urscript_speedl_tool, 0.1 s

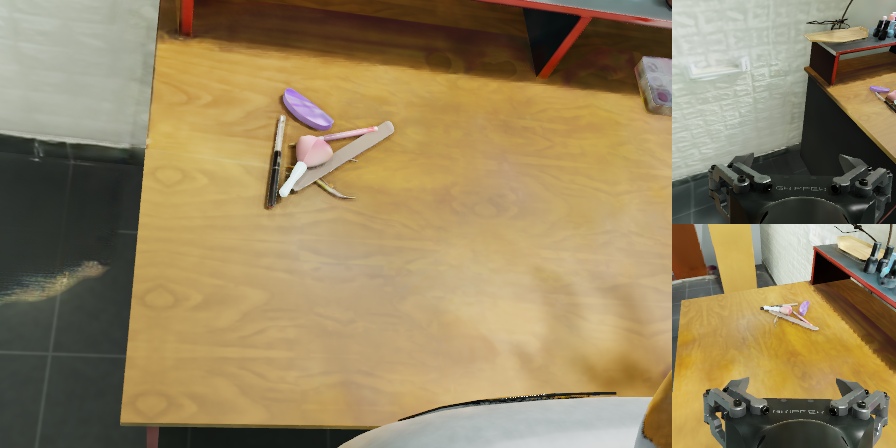R 554 641 426, -76 60 25, 31 -1 95, 102. L -422 566 246, 31 57 76, 93 -1 -37, 102. Camera 849, 20 86 46, 98 -22 0

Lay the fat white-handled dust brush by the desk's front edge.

speedl(in_tool([0.059, -0.005, 0.138, 0.38, -0.22, -0.32]), a=5) # right
rq_move(0) # right
speedl(in_tool([0.000, 0.000, 0.000, 0.00, 0.00, 0.00]), a=5) # left
rq_move(0) # left
